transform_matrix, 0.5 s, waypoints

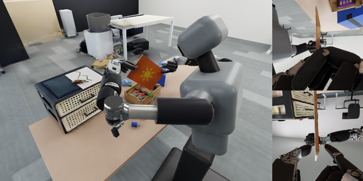R 293 -79 270, 43 90 -6, -90 43 3, 26, tips 23 25 160, 9 60 150, -2 34 79, -16 33 80, -26 24 71. L 366 48 322, -41 -80 -44, 89 -45 -1, 4, tips -24 35 157, -10 48 144, 2 34 81, 17 33 81, 27 23 72. Camera -56 613 679, 49 -64 -59, -80 -61 0
right matrix: -0.048 -0.902 0.428 0.293 -0.040 0.430 0.902 -0.079 -0.998 0.026 -0.057 0.270; gripper: 0.026; thumb: 0.023 0.025 0.160; index: 0.009 0.060 0.150; middle: -0.002 0.034 0.079; ring: -0.016 0.033 0.080; little: -0.026 0.024 0.071
left matrix: 0.188 0.894 -0.407 0.366 0.395 -0.448 -0.802 0.048 -0.899 -0.010 -0.438 0.322; gripper: 0.004; thumb: -0.024 0.035 0.157; index: -0.010 0.048 0.144; middle: 0.002 0.034 0.081; ring: 0.017 0.033 0.081; little: 0.027 0.023 0.072

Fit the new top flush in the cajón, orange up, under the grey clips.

right matrix: -0.049 -0.900 0.433 0.285 -0.041 0.435 0.900 -0.101 -0.998 0.026 -0.059 0.274; gripper: 0.034
left matrix: 0.188 0.893 -0.409 0.366 0.396 -0.450 -0.800 0.048 -0.899 -0.012 -0.438 0.322; gripper: 0.000
